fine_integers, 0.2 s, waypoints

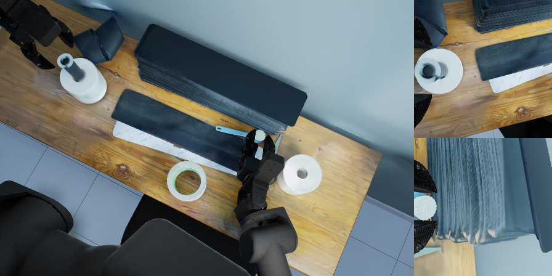R 423 -34 36, 82 19 -54, 9 -97 -21, 36. L 343 492 258, -4 -22 -97, -98 19 0, 58. Camera 161 6 1133, 17 9 -98, 44 -90 0
42346,-3434,3556,-25715,204,-13716,3600,34261,49249,25809,18831,-22849,2158,5784

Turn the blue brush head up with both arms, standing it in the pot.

42610,-3305,3635,-25712,171,-13735,50,34272,49260,25792,18858,-22829,2157,5766
